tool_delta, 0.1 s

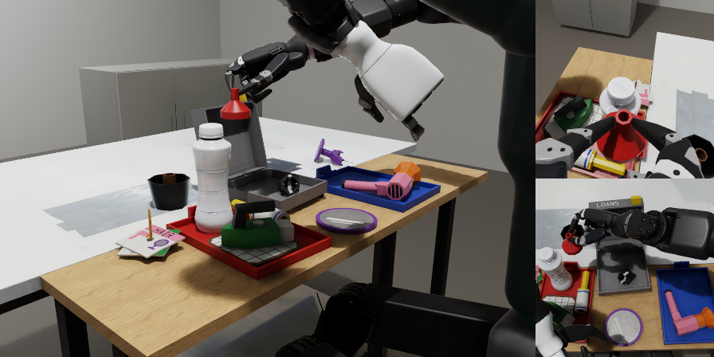R -58 114 888, -47 55 -70, -85 -6 52, 13, tips 20 75 203, 16 111 201, 3 69 135, -20 76 137, -43 84 138. L 198 151 766, 27 74 62, 67 32 -67, 59, tips 5 75 186, 9 154 181, 20 97 133, 42 104 129, 65 111 125. Camera 349, 0 29 96, 100 0 0

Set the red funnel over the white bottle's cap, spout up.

R530499521505501495487t500500500l500500500 L500500500500500500503t500500500i500500500l500500500
